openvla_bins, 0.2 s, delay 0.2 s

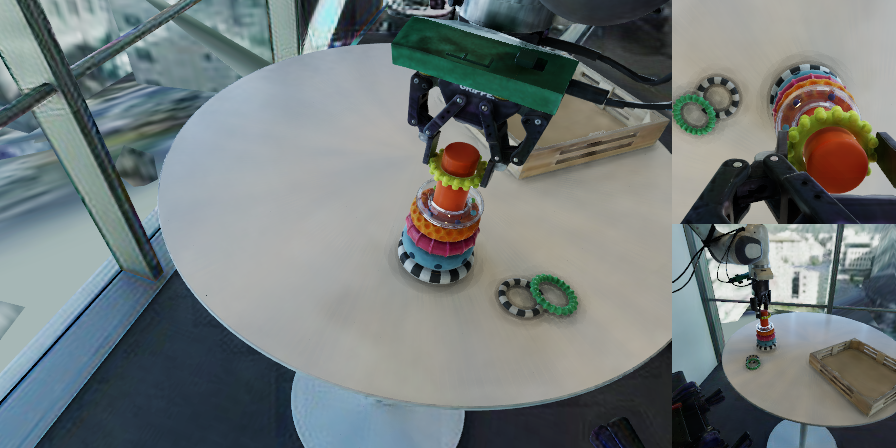R 138 -64 513, -5 70 72, -84 -42 35, 66. Camera 500, 0 -69 -72

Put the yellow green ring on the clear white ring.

128 131 131 128 128 128 76
